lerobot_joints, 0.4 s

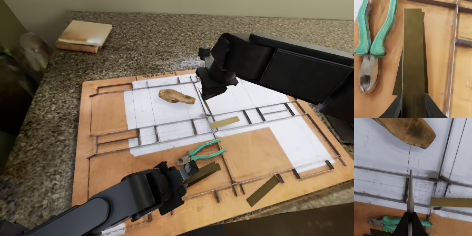R joints -94 12 102 -65 -114 -35 71, 569 -31 145, 2 15 -99, 25 -96 -14, 4. L joints 44 -44 -66 118 60 -3 -56, 343 56 53, 21 -62 -76, -94 -35 3, 23. Camera 284 110 506, 50 -11 -86, -9 -99 8
{"right_j1.pos": -94.3, "right_j2.pos": 11.8, "right_j3.pos": 101.6, "right_j4.pos": -64.6, "right_j5.pos": -114.1, "right_j6.pos": -35.2, "right_j7.pos": 71.3, "right_grip.pos": 4, "left_j1.pos": 44.4, "left_j2.pos": -43.6, "left_j3.pos": -65.7, "left_j4.pos": 118.5, "left_j5.pos": 59.5, "left_j6.pos": -3.3, "left_j7.pos": -55.6, "left_grip.pos": 23}

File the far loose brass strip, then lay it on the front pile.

{"right_j1.pos": -94.3, "right_j2.pos": 11.8, "right_j3.pos": 101.6, "right_j4.pos": -64.6, "right_j5.pos": -114.1, "right_j6.pos": -35.2, "right_j7.pos": 71.3, "right_grip.pos": 0, "left_j1.pos": 42.5, "left_j2.pos": -44.0, "left_j3.pos": -66.6, "left_j4.pos": 118.0, "left_j5.pos": 57.6, "left_j6.pos": -3.5, "left_j7.pos": -53.6, "left_grip.pos": 9}
